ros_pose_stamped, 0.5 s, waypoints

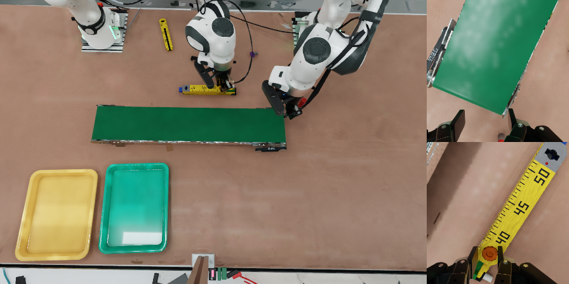R 281 57 53, 1 1 -100, -86 -51 -2, 30. L 434 289 155, -1 2 -100, -91 -42 1, 60. Camera 865 19 1036, -32 1 -95, -1 100 1
right_pose: {position: {x: 0.2805, y: 0.0570, z: 0.0534}, orientation: {x: -0.868, y: 0.497, z: -0.002, w: 0.008}}
right_gripper: {position: 0.0298}
left_pose: {position: {x: 0.4339, y: 0.2887, z: 0.1546}, orientation: {x: -0.842, y: 0.539, z: 0.010, w: 0.003}}
left_gripper: {position: 0.0601}

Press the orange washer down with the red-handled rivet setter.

right_pose: {position: {x: 0.3027, y: 0.0050, z: 0.1269}, orientation: {x: -0.936, y: 0.351, z: 0.000, w: 0.003}}
left_pose: {position: {x: 0.3519, y: 0.4063, z: 0.1295}, orientation: {x: -0.864, y: 0.504, z: -0.002, w: 0.000}}
left_gripper: {position: 0.0603}
